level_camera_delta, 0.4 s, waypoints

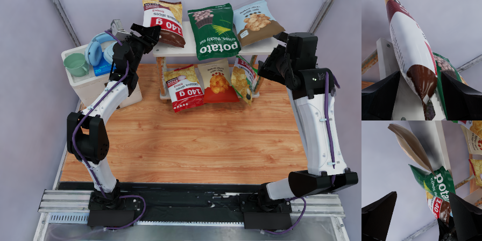R 282 507 562, 15 46 88, -34 85 -39, 82. L -115 548 721, 27 -22 94, 53 -78 -34, 65. Camera 953, -2 86 51, 100 2 0

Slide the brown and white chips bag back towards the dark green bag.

R500500500500500500501 L503505501498499502480
